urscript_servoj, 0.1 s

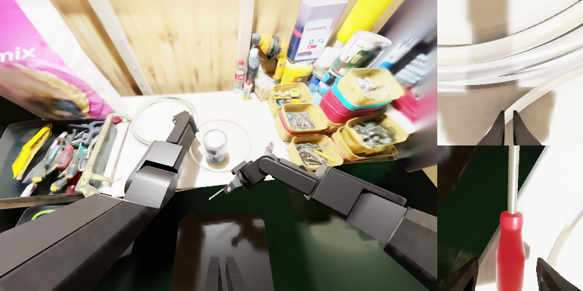R joints -24 24 63 -92 12 62 47, 402 -73 20, 18 12 -98, 79 57 22, 50. L joints 32 1 -14 48 20 49 -73, 599 173 17, 1 -1 -100, 62 -79 1, 7. Torso joints 23. Base. Camera 216 25 633, 50 0 -87, 0 -100 0
servoj([-0.4120, 0.4179, 1.0931, -1.6003, 0.2076, 1.0831, 0.8244]) # right
rq_move(128) # right
servoj([0.5563, 0.0203, -0.2524, 0.8384, 0.3470, 0.8467, -1.2742]) # left
rq_move(237) # left
set_torso([0.023])
set_base([0.000, 0.000, 0.0000])

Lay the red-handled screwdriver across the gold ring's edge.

servoj([0.5509, 0.0206, -0.2580, 0.8366, 0.3429, 0.8502, -1.2839]) # left
set_base([0.000, 0.000, 0.0007])
